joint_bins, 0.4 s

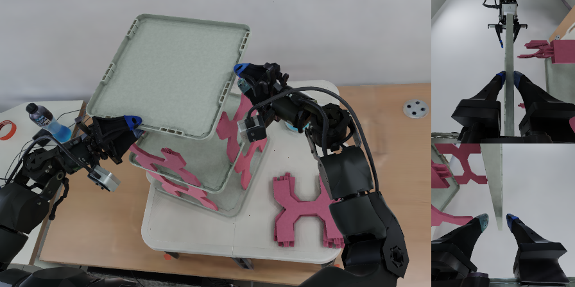R joints 50 36 -32 80 -40 17 37, 435 -50 426, 56 83 2, -1 -1 100, 34. L joints -24 -74 23 104 15 -4 -39, 329 125 431, 52 -86 -3, 0 3 -100, 13. Camera -3 -203 993, 44 27 -86, 14 -96 -23

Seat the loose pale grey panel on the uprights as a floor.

134 120 124 121 125 128 126 81 128 128 128 128 128 128 128 0
